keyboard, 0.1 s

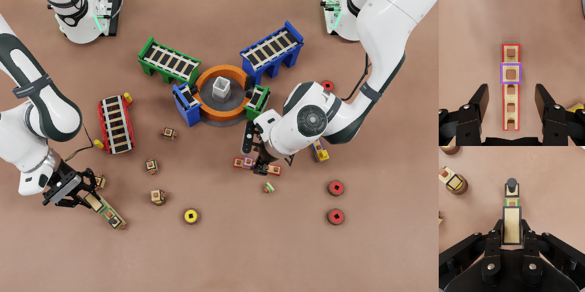R -401 966 166, 37 86 -34, -69 1 -72, 31. L 101 973 296, -25 97 5, 20 0 98, 58. Camera 1059, -1 94 33, 100 1 0

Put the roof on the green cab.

R> f1 x31 L> x1
